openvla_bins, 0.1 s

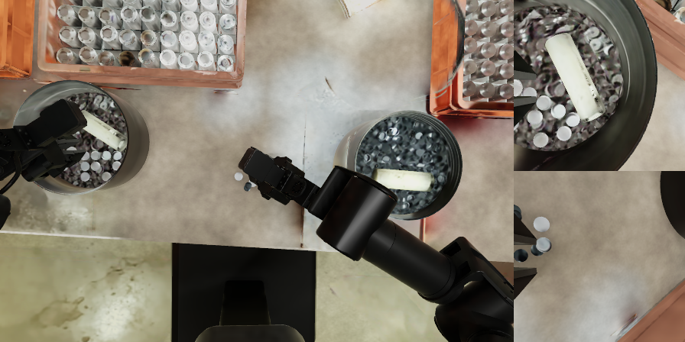R 3 -8 819, -47 -28 84, 52 -86 1, 23. L -356 -42 712, 13 -12 98, 51 86 3, 17. Camera 867, 4 2 -100

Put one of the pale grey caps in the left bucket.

128 128 130 128 130 127 54 128 128 131 128 128 128 30
